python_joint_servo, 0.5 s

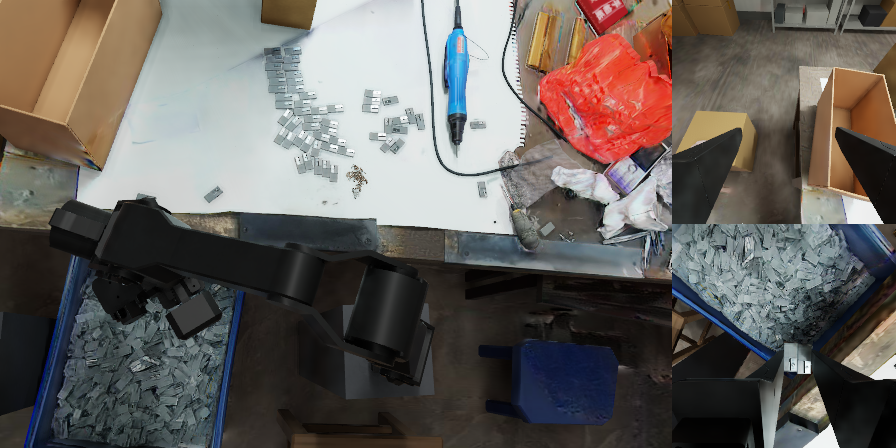R joints 70 110 75 -56 0 -50, 116 9 32, -1 -3 -100, 86 51 -2, 21. L joints 0 69 74 -44 0 1, 350 307 291, 77 0 -64, -1 -100 -1, 85. Camera 16 -80 803, 22 -18 -96, -3 -98 18
right.servo_j([1.227, 1.927, 1.303, -0.975, 0.004, -0.878])
right.gripper.move(0.021)
left.servo_j([-0.004, 1.205, 1.286, -0.769, -0.001, 0.014])
left.gripper.move(0.085)

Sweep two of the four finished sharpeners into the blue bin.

right.servo_j([1.153, 1.920, 1.311, -0.984, 0.006, -0.996])
right.gripper.move(0.032)
